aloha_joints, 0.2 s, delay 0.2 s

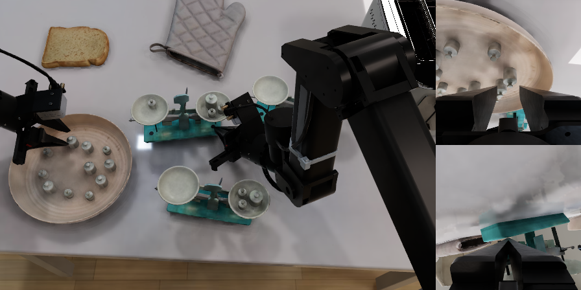R joints 21 160 55 78 -21 1, 398 -18 30, 62 64 -45, -61 76 22, 0. L joints 17 146 88 -41 37 109, 384 282 53, 2 -58 -82, 100 5 -1, 29. Camera 3 4 711, 47 -3 -88, -4 -100 1
[0.297, 2.549, 1.531, -0.713, 0.652, 1.908, 0.34, 0.368, 2.785, 0.957, 1.355, -0.369, 0.010, 0.00]

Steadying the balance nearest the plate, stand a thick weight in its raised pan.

[0.277, 2.577, 1.528, -0.660, 0.651, 1.875, 0.36, 0.367, 2.793, 0.952, 1.310, -0.357, 0.011, 0.00]
